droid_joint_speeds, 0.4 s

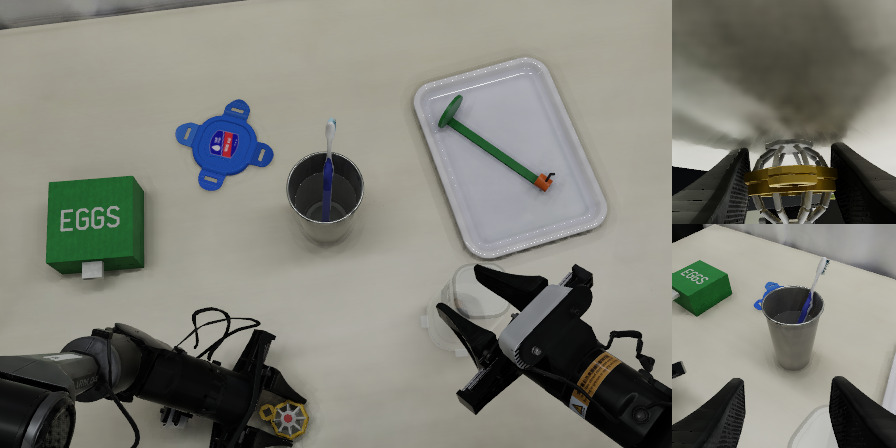R joints 37 49 -22 -16 4 16, 225 -127 226, 70 56 -44, 61 -79 -4, 45. L joints -21 114 -33 -76 49 -15, 150 69 18, -31 -66 -68, 91 -42 0, 43. Camera 90 17 914, 31 -4 -95, -13 -99 0

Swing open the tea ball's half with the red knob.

[0.02, 0.10, -0.01, 0.01, -0.15, 0.03, 0.55, 0.00, -0.12, -0.01, 0.10, 0.03, -0.16, 0.64]
